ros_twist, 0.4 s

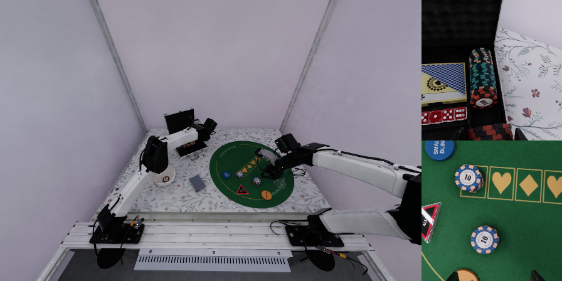R 245 -263 103, 30 35 -89, 75 -66 0, 59. L 547 98 95, 76 26 -59, 39 -92 10, 40. Camera -162 2 651, 77 2 -64, 1 -100 -1

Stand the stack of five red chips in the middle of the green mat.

right_twist: {linear: {x: 0.001, y: 0.000, z: 0.000}, angular: {x: 0.00, y: -0.01, z: 0.00}}
right_gripper: {position: 0.060}
left_twist: {linear: {x: 0.003, y: 0.002, z: -0.001}, angular: {x: 0.00, y: -0.01, z: 0.02}}
left_gripper: {position: 0.027}
